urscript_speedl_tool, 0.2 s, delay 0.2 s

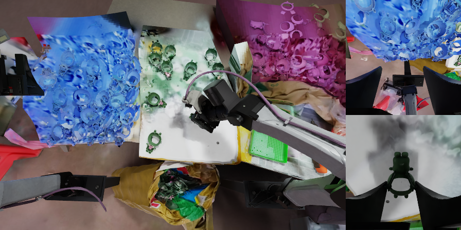R 127 608 195, -42 88 21, 43 -1 90, 58. L -430 394 216, 0 90 44, 100 0 -1, 87. Camera 705, 0 94 34, 100 0 0

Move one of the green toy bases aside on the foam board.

speedl(in_tool([-0.067, 0.032, 0.002, 0.01, -0.01, 0.01]), a=5) # right
rq_move(133) # right
speedl(in_tool([0.000, 0.000, 0.000, 0.00, 0.00, 0.00]), a=5) # left
rq_move(0) # left
